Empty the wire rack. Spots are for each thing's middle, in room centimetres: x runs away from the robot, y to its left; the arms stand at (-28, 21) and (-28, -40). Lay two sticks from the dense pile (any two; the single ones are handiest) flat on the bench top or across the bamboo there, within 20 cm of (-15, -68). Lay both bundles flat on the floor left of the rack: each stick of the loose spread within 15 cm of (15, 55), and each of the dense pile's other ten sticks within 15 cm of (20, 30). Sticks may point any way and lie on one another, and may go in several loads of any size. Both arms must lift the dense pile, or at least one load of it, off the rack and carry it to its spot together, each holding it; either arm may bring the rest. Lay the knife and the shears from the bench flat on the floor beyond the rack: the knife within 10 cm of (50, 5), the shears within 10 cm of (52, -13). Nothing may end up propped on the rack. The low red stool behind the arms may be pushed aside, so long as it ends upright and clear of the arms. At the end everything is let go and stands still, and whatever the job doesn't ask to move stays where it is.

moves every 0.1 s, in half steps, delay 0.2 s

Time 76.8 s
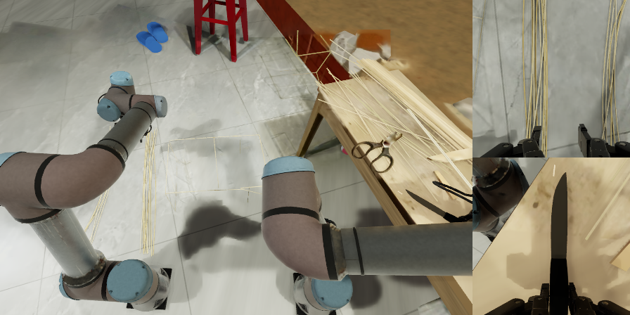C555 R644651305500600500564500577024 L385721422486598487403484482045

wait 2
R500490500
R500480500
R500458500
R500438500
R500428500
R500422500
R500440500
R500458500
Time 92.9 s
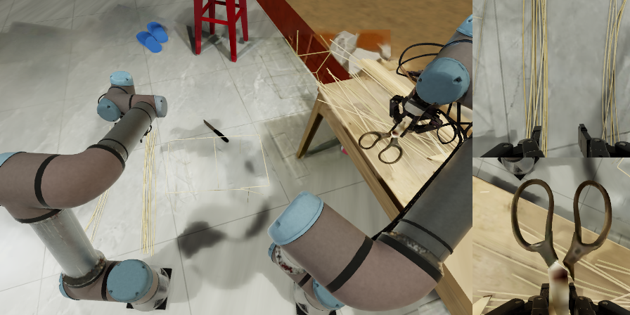C555 R621639372506600506435500576024 L385721422486598487403484482045

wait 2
R485490515500500498490
R468480530
R434472561502500494490
R404466587501500492490
R374466611501500488490
R353466631501500486490
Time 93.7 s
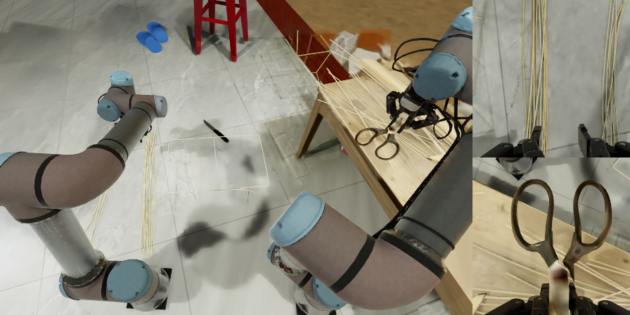C555 R617637375507600506435501576024 L385721422486598487403484482045

R340474642501500486490
R332480648501500484490
R328496649501500484490
R326510649501500484490
R328534647503500482490
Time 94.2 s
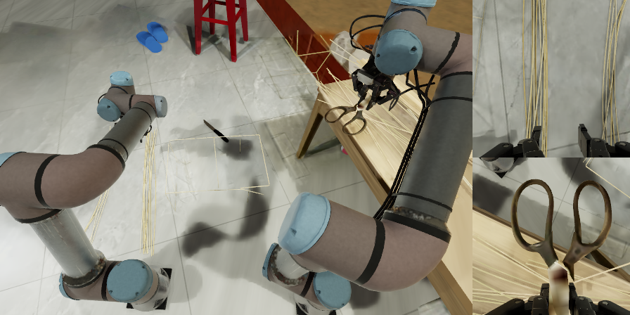C555 R596632394514599506435505576024 L385721422486598487403484482045

R330552647503500482490
R336574642503498480490
R340592638503498480490
R349610633503498480490
R355626629503498482490
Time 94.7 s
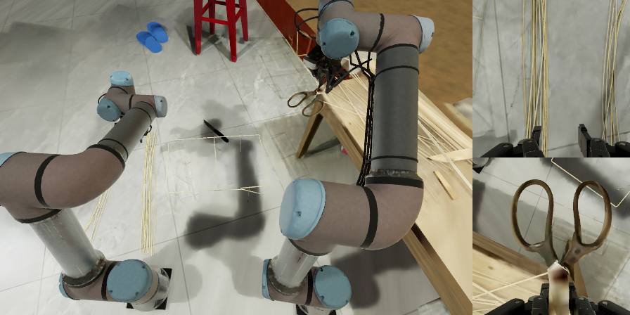C555 R571638417523597506435511576024 L385721422486598487403484482045

R365640624503498484490
R372650622503498486490
R384660619503498490490
R392668618501498492490
R404676615
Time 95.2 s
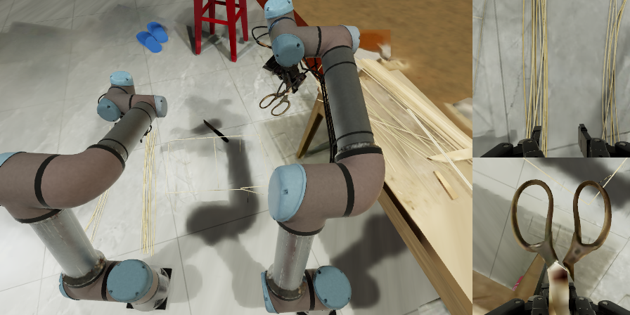C555 R550657436532594508436516575024 L385721422486598487403484482045

R410682615
R420688612
R426692612500500502490
R434694609498500504490
R440698607498500506490
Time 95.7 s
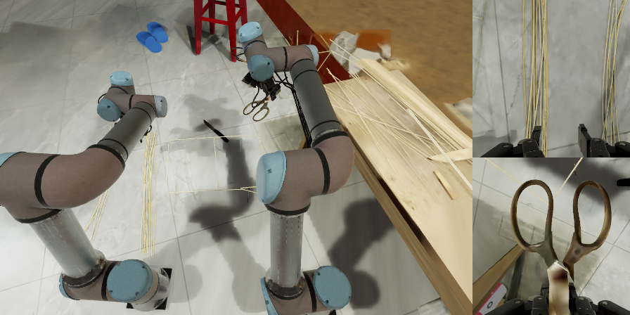C555 R536683453535593508436517575024 L385721422486598487403484482045

R443702602497500510490
R445704598497502514490
R449708592495502518490
R452710588496502522490
R459708575494502530490
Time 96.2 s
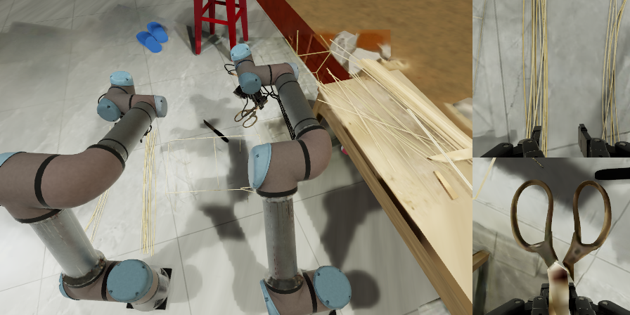C555 R526713469531595507435516574024 L385721422486598487403484482045

R467704565492504535490
R475682546491502539490
R484660531491502541490
R491628519493502537490
R495600510492502533490
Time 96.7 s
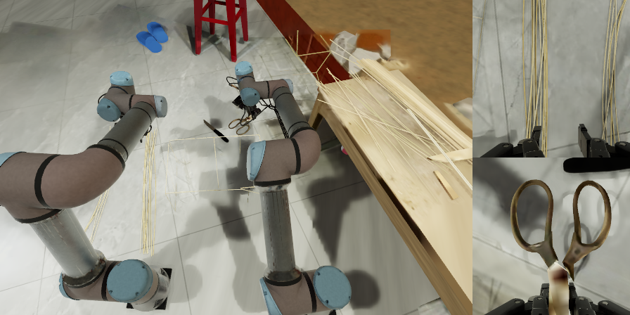C555 R520743480516599504434508575024 L385721422486598487403484482045

R498570504494502523490
R500544502497500514490
R502524500499500508490
R502514500
R502508500
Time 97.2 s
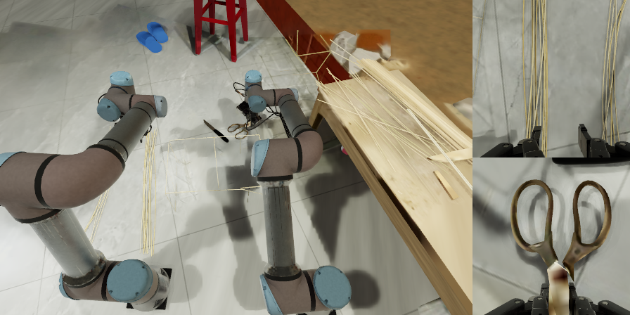C555 R519757482501600500434501575024 L385721422486598487403484482045

R502506500
R502504500
hold
hold
hold
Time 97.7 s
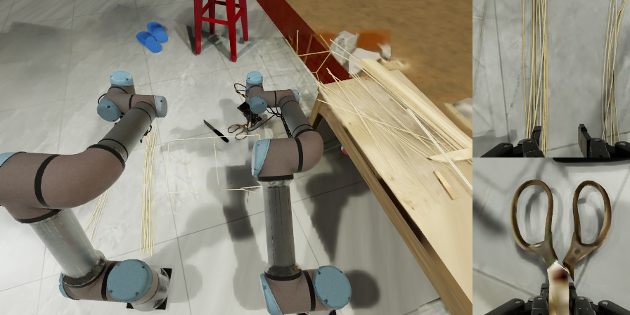C555 R519758482500600500434500575024 L385721422486598487403484482045

hold
hold
R500498500500500500520
R500496500500500500520
R500494500500500500520
R500490500500500500520
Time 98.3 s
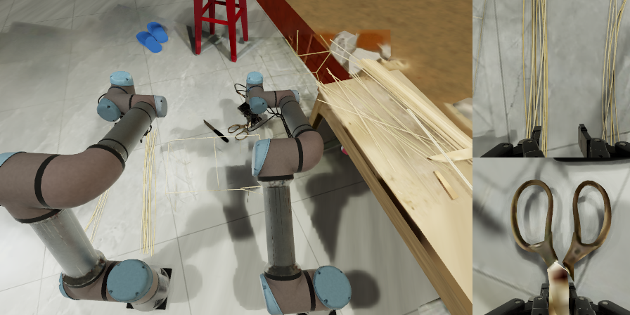C555 R519758482500600500434500575024 L385721422486598487403484482045

R500464500500500500512
R498436502
R490398505
R483366509
R471366512
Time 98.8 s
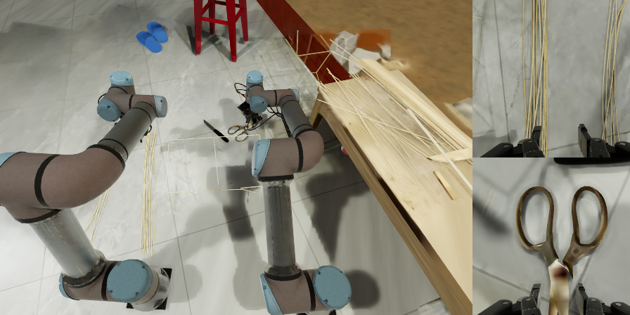C555 R519756481500600499434500575044 L385721422486598487403484482045

R461374513
R467406510
R476438508
R484470503
R492484501
